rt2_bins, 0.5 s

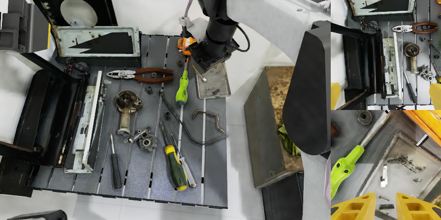R 433 -43 61, 12 10 -99, 63 -77 0, 19. L 273 270 310, 46 -2 -89, -1 -100 2, 94. Camera 48 3 555, 45 9 -89, 10 -99 -5

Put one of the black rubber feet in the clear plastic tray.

0 148 154 129 122 110 193 190 128 128 128 128 128 128 0
